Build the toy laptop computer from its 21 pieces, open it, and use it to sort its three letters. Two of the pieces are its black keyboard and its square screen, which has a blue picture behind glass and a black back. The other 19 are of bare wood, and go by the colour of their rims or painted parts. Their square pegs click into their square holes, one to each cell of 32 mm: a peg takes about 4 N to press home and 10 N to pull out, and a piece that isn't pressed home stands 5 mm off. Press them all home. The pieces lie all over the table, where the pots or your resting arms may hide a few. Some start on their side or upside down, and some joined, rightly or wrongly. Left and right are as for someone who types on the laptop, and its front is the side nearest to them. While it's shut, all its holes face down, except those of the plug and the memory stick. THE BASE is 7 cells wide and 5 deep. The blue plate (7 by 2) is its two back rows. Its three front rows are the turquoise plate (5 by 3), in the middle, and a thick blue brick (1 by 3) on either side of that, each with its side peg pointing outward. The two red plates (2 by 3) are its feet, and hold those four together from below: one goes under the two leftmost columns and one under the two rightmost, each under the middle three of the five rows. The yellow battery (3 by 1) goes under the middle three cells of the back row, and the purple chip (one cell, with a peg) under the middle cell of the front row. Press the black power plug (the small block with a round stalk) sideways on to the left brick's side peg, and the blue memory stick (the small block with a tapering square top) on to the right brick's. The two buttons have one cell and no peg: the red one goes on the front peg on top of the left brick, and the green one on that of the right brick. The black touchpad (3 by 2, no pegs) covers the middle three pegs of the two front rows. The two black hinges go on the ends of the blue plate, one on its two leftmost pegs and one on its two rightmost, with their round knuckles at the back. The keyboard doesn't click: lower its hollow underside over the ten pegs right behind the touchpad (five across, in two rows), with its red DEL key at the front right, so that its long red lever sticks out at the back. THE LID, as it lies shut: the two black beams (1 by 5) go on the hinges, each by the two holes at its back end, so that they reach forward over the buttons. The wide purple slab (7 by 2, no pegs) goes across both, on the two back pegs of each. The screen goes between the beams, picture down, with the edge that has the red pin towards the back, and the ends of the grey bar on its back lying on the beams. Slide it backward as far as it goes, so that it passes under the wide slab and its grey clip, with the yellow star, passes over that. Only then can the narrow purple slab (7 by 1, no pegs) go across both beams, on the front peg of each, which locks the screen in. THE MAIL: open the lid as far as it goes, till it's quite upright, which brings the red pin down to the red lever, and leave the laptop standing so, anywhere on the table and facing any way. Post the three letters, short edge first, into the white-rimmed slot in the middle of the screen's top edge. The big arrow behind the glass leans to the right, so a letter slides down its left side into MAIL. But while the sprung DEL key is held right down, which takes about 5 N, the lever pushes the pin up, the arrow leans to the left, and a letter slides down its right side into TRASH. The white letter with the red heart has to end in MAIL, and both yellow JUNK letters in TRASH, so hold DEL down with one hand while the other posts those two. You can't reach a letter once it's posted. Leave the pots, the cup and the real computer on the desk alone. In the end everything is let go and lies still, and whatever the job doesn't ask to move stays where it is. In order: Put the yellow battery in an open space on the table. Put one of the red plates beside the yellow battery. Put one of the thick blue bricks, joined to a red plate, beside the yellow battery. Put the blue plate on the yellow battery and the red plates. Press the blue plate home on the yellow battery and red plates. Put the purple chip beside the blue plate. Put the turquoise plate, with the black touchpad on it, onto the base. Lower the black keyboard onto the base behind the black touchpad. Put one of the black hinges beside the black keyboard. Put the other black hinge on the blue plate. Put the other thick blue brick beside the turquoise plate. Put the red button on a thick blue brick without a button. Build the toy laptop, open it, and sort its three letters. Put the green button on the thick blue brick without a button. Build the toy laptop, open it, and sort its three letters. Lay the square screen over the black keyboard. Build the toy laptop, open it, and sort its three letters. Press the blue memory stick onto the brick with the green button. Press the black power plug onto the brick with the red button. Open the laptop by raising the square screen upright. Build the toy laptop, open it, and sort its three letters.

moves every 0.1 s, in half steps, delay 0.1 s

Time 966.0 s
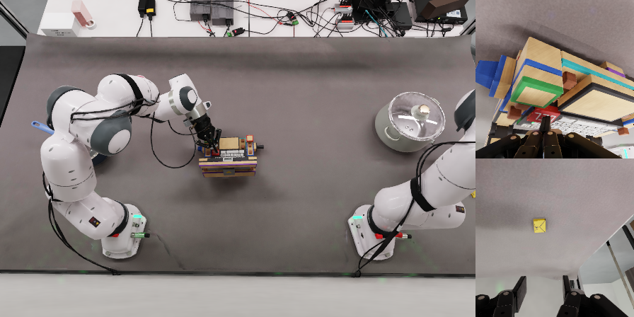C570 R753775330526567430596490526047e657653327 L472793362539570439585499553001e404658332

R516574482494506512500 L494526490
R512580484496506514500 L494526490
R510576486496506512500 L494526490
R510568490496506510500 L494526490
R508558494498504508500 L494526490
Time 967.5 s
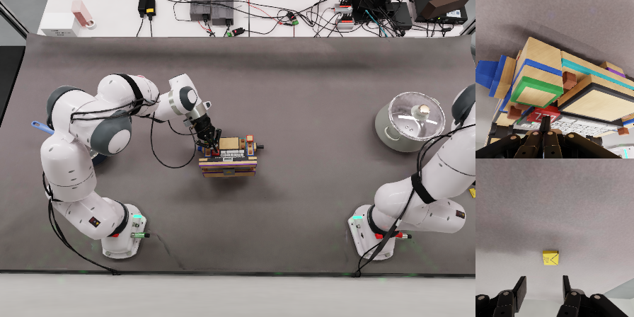C570 R752794327515571431598500521047e665663336 L472793362539570439585499553001e404658332

R510520504 L494526490
R510518502 L494526490
R510518502 L494526490
R510518502 L494526490
R510516500 L494526490
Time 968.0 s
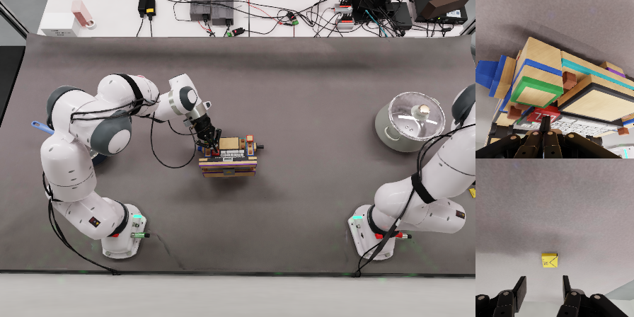C570 R753795327515571431598500521047e665663337 L472793362539570439585499553001e404658332

R508514500 L494526490
R506510500 L494526490
R504510502 L494526490
R504510502 L494526490
R504510502 L494526490
R504510502 L494526490
R506508500 L494526490
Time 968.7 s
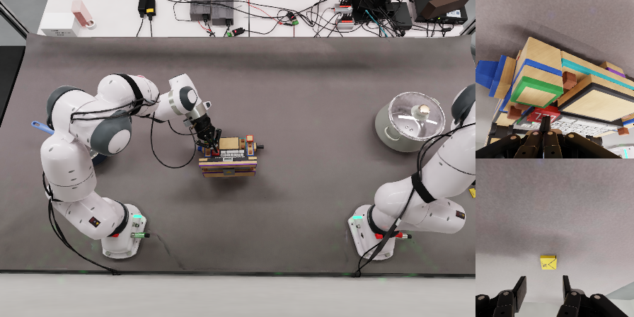C570 R753796327514571431598500521047e666664337 L472793362539570439585499553001e404658332

R504506498 L494526490
R504502498 L494526490
L494526490
L494526490
L494526490
